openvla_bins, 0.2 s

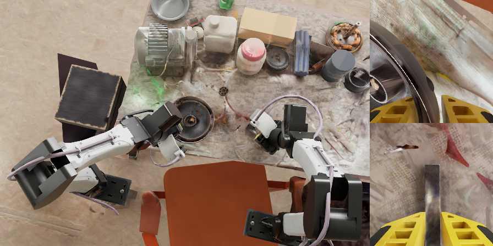R 247 40 1125, -32 -5 95, 65 -74 18, 13. L -38 23 1090, 36 -1 93, -80 51 31, 18. Camera 1114, 0 -24 -97

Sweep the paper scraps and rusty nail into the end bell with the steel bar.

128 128 128 128 128 128 0 123 134 144 125 125 129 0
